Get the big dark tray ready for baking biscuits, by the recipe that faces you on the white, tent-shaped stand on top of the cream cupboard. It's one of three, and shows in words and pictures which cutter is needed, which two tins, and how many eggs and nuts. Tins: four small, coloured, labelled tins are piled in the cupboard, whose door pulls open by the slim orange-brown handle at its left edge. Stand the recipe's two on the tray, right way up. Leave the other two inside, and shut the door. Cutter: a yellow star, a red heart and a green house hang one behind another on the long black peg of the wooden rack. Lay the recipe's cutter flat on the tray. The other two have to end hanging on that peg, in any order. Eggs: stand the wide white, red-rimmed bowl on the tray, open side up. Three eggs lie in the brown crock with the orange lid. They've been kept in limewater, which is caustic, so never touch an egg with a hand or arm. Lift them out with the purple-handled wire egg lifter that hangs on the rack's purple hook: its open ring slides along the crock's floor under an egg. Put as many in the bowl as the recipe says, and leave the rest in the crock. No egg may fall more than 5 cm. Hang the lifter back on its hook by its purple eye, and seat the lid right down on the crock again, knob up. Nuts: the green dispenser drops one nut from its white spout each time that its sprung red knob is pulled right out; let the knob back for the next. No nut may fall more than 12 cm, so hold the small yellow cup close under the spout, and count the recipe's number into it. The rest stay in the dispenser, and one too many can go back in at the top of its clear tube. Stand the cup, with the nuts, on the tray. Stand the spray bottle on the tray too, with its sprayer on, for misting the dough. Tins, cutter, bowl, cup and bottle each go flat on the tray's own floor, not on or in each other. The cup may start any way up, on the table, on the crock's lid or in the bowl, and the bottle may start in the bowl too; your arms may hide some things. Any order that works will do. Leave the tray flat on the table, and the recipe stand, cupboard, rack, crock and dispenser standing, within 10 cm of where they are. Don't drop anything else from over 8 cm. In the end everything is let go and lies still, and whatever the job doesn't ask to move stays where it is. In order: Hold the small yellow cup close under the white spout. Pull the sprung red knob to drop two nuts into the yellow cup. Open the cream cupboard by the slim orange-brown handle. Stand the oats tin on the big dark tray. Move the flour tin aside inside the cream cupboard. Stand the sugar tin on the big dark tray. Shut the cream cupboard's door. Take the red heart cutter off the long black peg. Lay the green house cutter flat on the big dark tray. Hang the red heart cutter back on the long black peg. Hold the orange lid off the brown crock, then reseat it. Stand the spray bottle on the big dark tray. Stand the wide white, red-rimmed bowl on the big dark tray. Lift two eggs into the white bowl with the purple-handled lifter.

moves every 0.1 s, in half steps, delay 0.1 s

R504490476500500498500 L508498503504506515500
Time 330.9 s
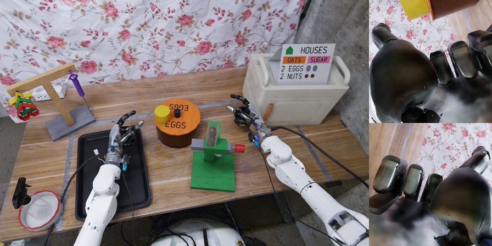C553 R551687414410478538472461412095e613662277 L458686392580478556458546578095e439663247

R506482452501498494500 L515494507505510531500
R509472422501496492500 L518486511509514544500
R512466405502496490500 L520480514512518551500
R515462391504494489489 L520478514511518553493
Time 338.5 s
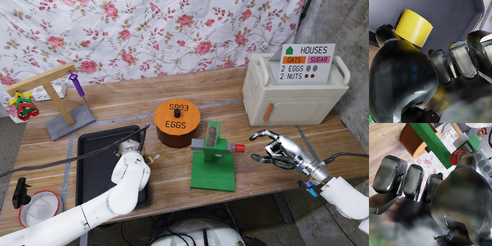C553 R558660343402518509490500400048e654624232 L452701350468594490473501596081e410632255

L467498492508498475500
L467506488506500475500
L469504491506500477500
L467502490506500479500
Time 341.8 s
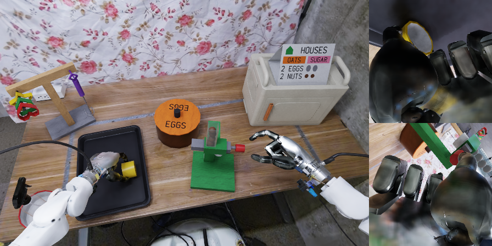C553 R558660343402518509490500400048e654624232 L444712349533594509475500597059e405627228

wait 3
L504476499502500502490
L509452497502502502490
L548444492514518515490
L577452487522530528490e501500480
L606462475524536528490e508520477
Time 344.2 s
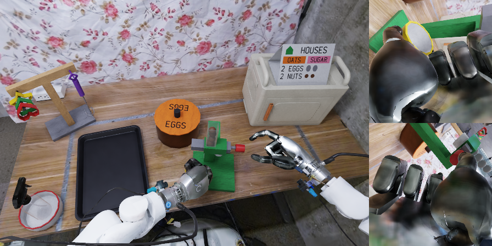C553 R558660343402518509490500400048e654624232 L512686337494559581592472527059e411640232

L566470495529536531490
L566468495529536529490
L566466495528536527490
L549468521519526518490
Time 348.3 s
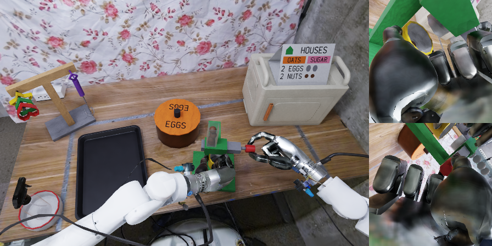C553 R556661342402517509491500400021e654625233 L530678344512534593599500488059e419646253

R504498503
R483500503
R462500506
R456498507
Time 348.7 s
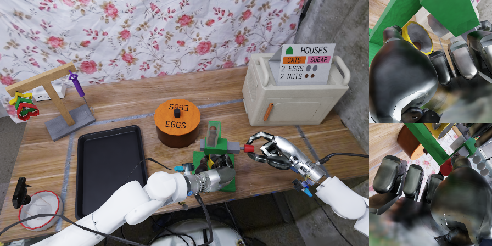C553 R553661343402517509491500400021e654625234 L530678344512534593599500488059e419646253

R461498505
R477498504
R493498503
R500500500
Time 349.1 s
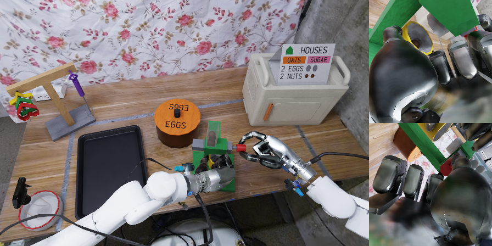C553 R548661343402517509491500400021e654626236 L530678344512534593599500488059e419646253

R500500500
hold
hold
hold
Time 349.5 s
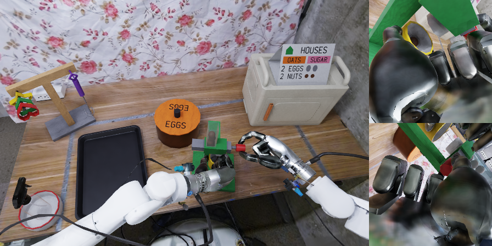C553 R548661343402517509491500400021e653627237 L530678344512534593599500488059e419646253

hold
hold
hold
hold
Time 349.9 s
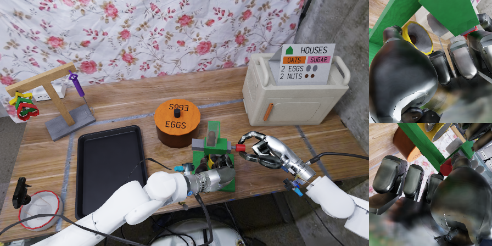C553 R548661343402517509491500400021e653627237 L530678344512534593599500488059e419646253

hold
hold
hold
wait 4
R518500499
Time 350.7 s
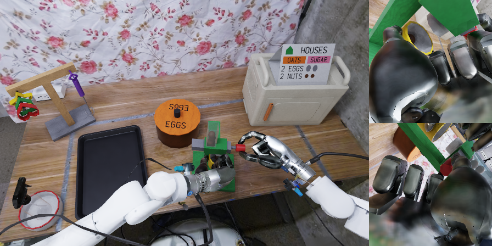C553 R548661343402517509491500400021e653627236 L530678344512534593599500488059e419646253

R539500497
R543500495
R539500497
R523500498
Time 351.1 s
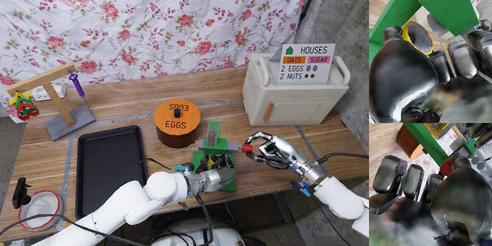C553 R554661343402517509491500400021e654625233 L530678344512534593599500488059e419646253

R508500499
R504500501
R504500501
R487500502
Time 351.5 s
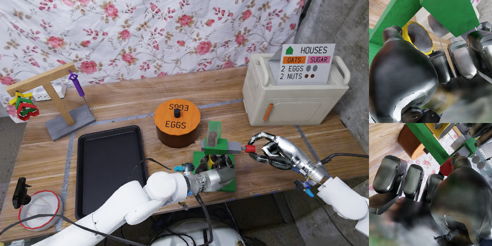C553 R556661342402517509491500400021e654625233 L530678344512534593599500488059e419646253

R469500505
R462500506
R465500504
R479500503
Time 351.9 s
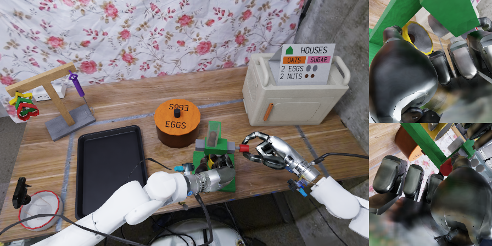C553 R550661343402517509491500400021e653626235 L530678344512534593599500488059e419646253

R494500501
hold
hold
hold
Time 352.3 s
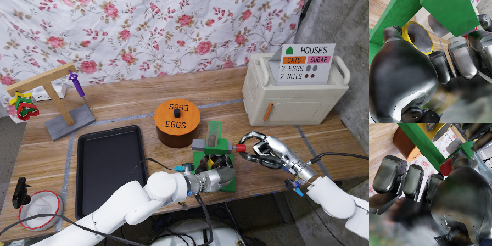C553 R549661343402517509491500400021e653627236 L530678344512534593599500488059e419645252

hold
R500500502498500500529 L498502477
R500500502500500500529 L496504455
R529500499500500500522 L471514444500490500490
R554500495 L444522448498478500490
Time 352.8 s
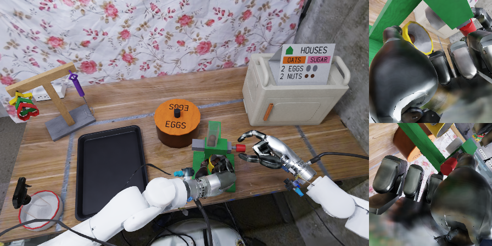C553 R549660343402517508491500400043e653627236 L529678340510533594599500489059e417644248

R563504499 L413534461496466501490
R557504500 L397540472496458501490
R535502500 L390542479498456502490
R514502502 L393544476496456499490
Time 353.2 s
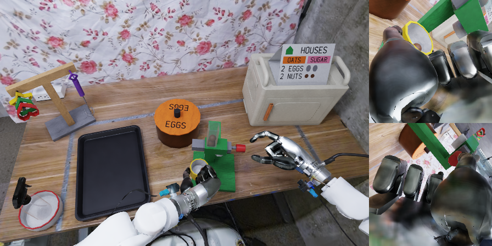C553 R559661342402517509491500400045e654625231 L512681336486532593599500515059e411639235

L393546476494456499490
L392544478496456501490
L392542480496456501490
L394540482496456499490
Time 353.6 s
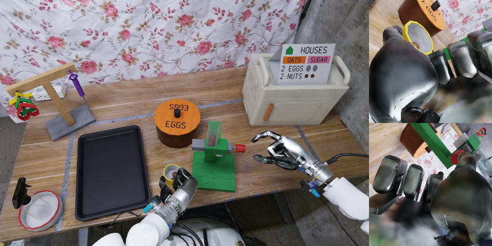C553 R560661342402517509491500400045e654624230 L489687333456533584589499547059e409635226

L393538484498456500490
L393538484498454500490e514516466
L393538484496454499490e518524469
L397538484496454497490
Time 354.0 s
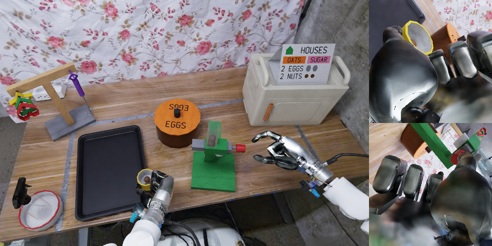C553 R560661342402517509491500400045e654624230 L466693331432533565569500573059e410636221

L397536486498454500490
L394534490500454500490
L412538493500462498490
L426542493500470498490
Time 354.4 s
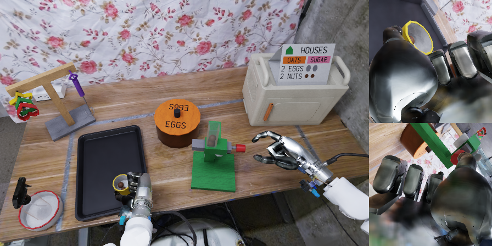C553 R560661342402517509491500400045e654624230 L445700330415534540542500591059e413641217

L461548493498482500490
L487552496498494500490
L502540498
L500526500
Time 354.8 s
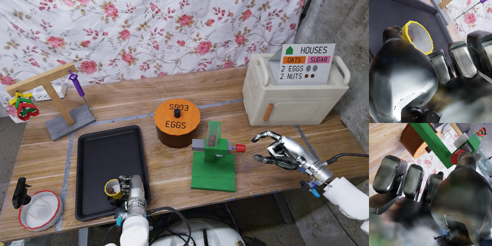C553 R560661342402517509491500400045e654624230 L438709329411534531533500594059e417646216

L500510502500500500528
L500504500500500500528
L500502498500500500521
hold
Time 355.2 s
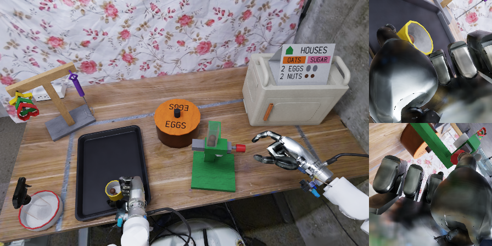C553 R560661342402517509491500400045e654624230 L438710329411534531533500594079e418647216

hold
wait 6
R514510523500516500500 L515480494
R527520545500532500500 L528458491
R536532563500546500496 L532444493505498493500
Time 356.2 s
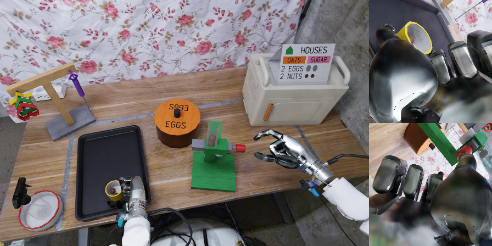C553 R563662346403517517483500401045e653626230 L440708328411534530532500595081e418646216

R538536575500552500500 L521442497512496490500
R537540579500554500494 L495458505522492479500
R535536579500554502495 L476476512529488472500
R535536581500556502494 L460486511531486471500
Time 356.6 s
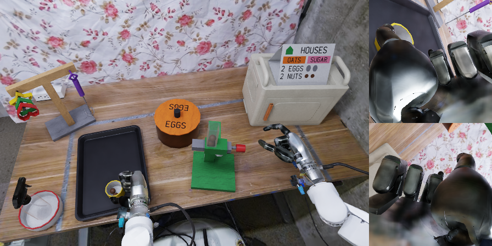C553 R573670362417518553446500416040e646638230 L442698329414541531527485595081e417645214

R533534583502556502500 L460490509532486467500
R529530580502550502495 L458490511534484465500
R529532578500548500500e380602540 L456490511534484465500
R530528576502546500500e365592542 L455490513535484463500
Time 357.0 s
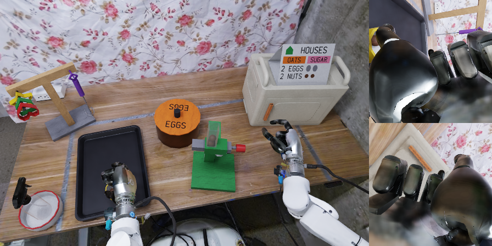C553 R582678378444518581418500443031e631657238 L434694333423552535511456589081e419646209

R530530572502546502500 L455486515537482464500
R531528570500544502500 L455484517539482464500
R529526570500542500500e372536573 L457484517539484464500
R523520557500536500500e380524561 L456480519537484464500
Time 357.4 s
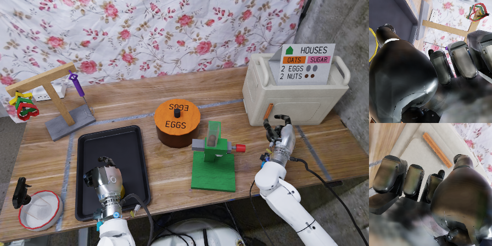C553 R590684392472518595404500472030e607670248 L426691336434562543487434574081e425651207

R521522544500530502500 L458476521537482464500
R516510525500516500500 L459474524538484466500
R509502510 L461474524538484468500
R506498501e464502488 L459472524538484466500e562542503
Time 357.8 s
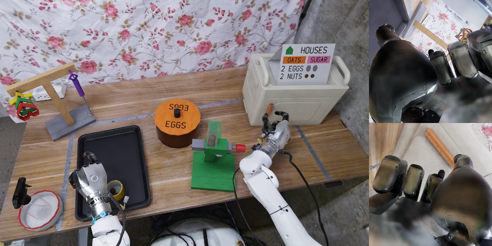C553 R592687400488518598401499488030e590673257 L418688339445565553461425553081e432657208

Re456502484 L459472524539484464500e573544502
R505506495 L457478517539482462500
R509506495 L459482517539482462500
R505502497e471500489 L458474521541482462500
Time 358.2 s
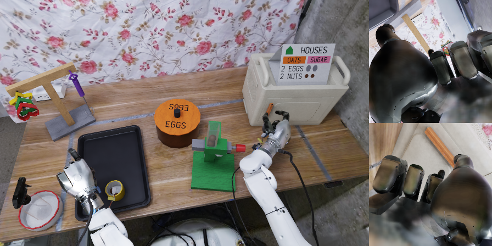C553 R592687400488517598401500488030e584673255 L410684343456562565437427527081e444665209

Re462498487 L457472523541482462500
R505506497 L457472523541482462500
R507504497 L457472523541484462500
R504500499 L456472523541484462500
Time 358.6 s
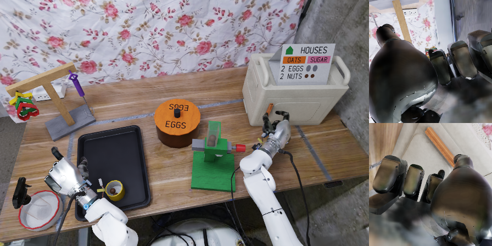C553 R593687400488517598401500488030e580673254 L402680347463553576418443500081e457670215

R502500498e473498493 L456472523541482462500
Re469496493 L457472523541482462500
R505506495 L457470525541484462500
R507504497 L459470524538484466500
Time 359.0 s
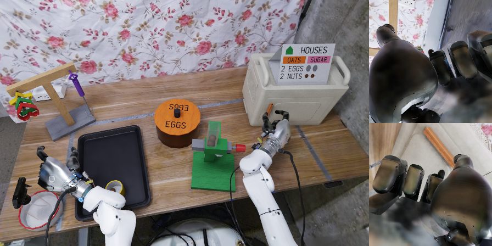C553 R592687400488517598401500488030e577672253 L393677351467540585407471478081e467673225

L462470522536484468500
L470476519529490474500
L477478514523492482500
L487486506512494490500
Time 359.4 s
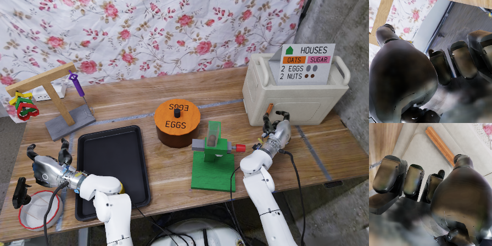C553 R593687400488517598401500488030e576672253 L387673354466528590406496466081e473673235

L495492505
L498494502
L498496502
L498496500
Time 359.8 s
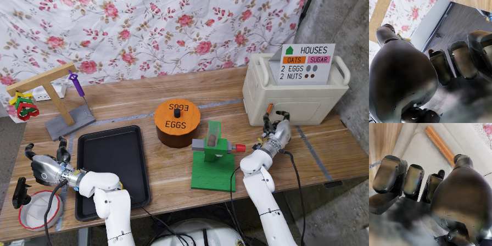C553 R593687400488517598401500488030e576672254 L386672355465527590407500464081e474673238

L496496499
L496496499
L498496502
L498496502
L498496502
L498496502
L498496502
L498496500
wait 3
R499500516
R501500533
R501496541
R501494539
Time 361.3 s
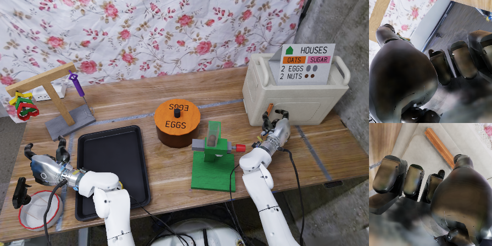C553 R593688403488518598401500488030e576672256 L386672355465526590407500464081e474673238

R499494528502500500482
R499494518502500500482
R498496510502498500484
R501496504502500500490e490498500
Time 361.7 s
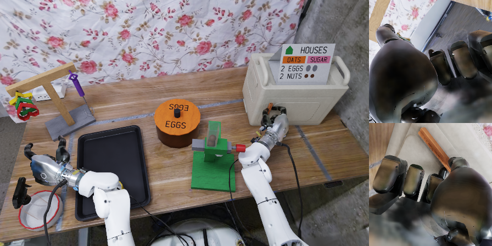C553 R593688408488518598401500488011e576671261 L386672355465526590407500464081e474673238

R502496502500500500493e490498500
R502496502500500500493
R502496502500500500493
R502496502
